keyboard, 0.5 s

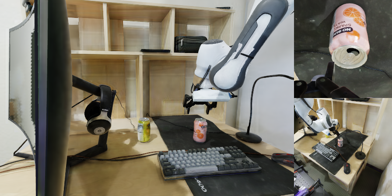R 251 188 692, 5 89 44, -99 0 11, 88. Camera 351, 0 16 99, 100 0 0

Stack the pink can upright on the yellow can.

> d8 f1 s1
